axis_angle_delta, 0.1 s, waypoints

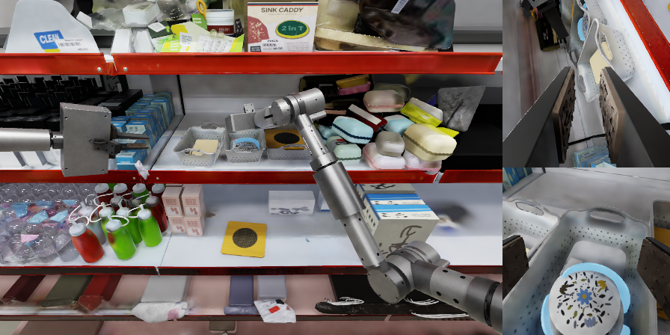R 790 25 434, 84 28 -46, 31 -95 0, 78. L 621 282 463, 63 -70 -34, -22 26 -94, 16. Base. Camera 77 1 746, 83 0 -55, 0 -100 0

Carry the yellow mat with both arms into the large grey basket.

right position: -6.9 -1.9 1.6; rotation: 0.29 -0.96 -0.03 2.2; gripper: 7.8
left position: -5.8 1.0 -3.6; rotation: -0.41 0.61 0.68 7.9; gripper: 2.2
base: 0.0 0.0 0.2
